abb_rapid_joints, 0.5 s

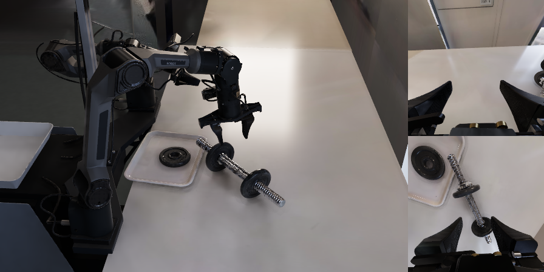R joints 37 104 -84 5 65 -76, 309 -55 149, 12 11 -99, 93 35 15, 61. L joints 1 5 2 -5 20 4, 180 300 159, 93 3 -36, 2 -100 -4, 100. Camera 327 -1155 841, -7 84 -53, 100 8 0
T_ROB_R: MoveAbsJ [36.9,103.8,-84.3,4.6,65.1,-76.3], vmax, fine, tool0;
T_ROB_R: g_MoveTo 61.0;
T_ROB_L: MoveAbsJ [1.2,4.7,1.5,-4.5,20.1,3.5], vmax, fine, tool0;
T_ROB_L: g_MoveTo 99.8;

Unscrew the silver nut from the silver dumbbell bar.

T_ROB_R: MoveAbsJ [37.0,102.9,-83.9,4.4,64.5,-7.7], vmax, fine, tool0;
T_ROB_R: g_MoveTo 61.5;
